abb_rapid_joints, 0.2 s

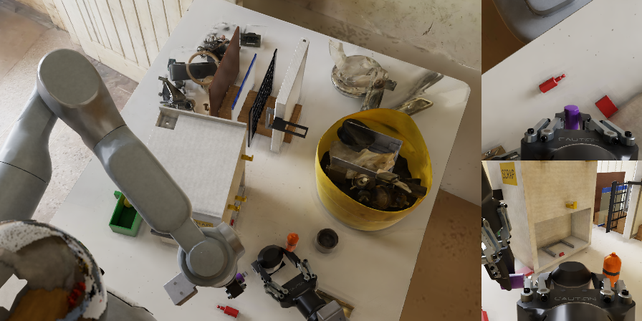R joints -151 -7 74 116 56 21 -14, 359 -133 61, 45 80 -39, 87 -49 0, 61. L joints -39 -82 79 -119 14 -2 70, 275 -87 52, 15 -8 -99, 44 90 0, 22. Camera 43 -229 1156, 40 22 -89, 47 -88 0
T_ROB_R: MoveAbsJ [-151.0,-6.6,73.9,116.2,55.6,21.5,-13.9], vmax, fine, tool0;
T_ROB_R: g_MoveTo 60.9;
T_ROB_L: MoveAbsJ [-38.6,-81.7,78.6,-118.6,14.2,-2.5,69.9], vmax, fine, tool0;
T_ROB_L: g_MoveTo 21.6;

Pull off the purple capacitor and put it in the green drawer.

T_ROB_R: MoveAbsJ [-150.9,-6.5,74.0,116.3,55.6,21.4,-14.0], vmax, fine, tool0;
T_ROB_R: g_MoveTo 74.4;
T_ROB_L: MoveAbsJ [-41.8,-80.1,74.4,-120.7,9.5,-2.9,72.3], vmax, fine, tool0;
T_ROB_L: g_MoveTo 0.0;
